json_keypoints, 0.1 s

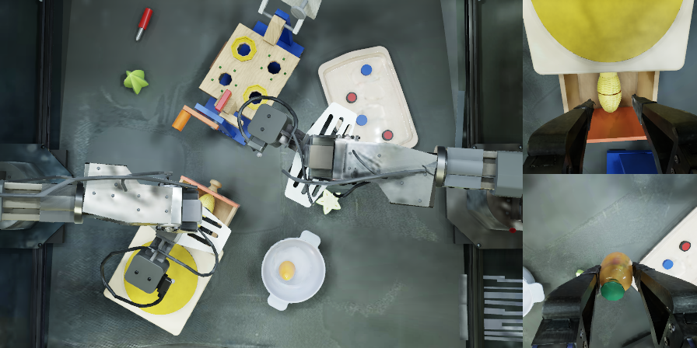R 68 -88 149, 14 10 -99, 88 -47 8, 30. L -45 117 123, -16 8 -98, 46 89 0, 37. Camera -7 -7 856, 6 0 -100, 0 -100 0
{"right": {"points": [51.0, -99.5, 267.5, 45.6, -75.9, 147.3, 89.9, -99.6, 151.2]}, "left": {"points": [-25.7, 107.0, 241.4, -32.1, 142.3, 123.4, -58.1, 91.4, 123.4]}}

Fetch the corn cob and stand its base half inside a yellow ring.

{"right": {"points": [-20.2, -114.7, 257.7, -21.2, -102.9, 137.8, -1.7, -107.2, 138.9]}, "left": {"points": [-25.7, 106.9, 241.6, -31.8, 142.4, 123.5, -58.1, 91.1, 123.5]}}
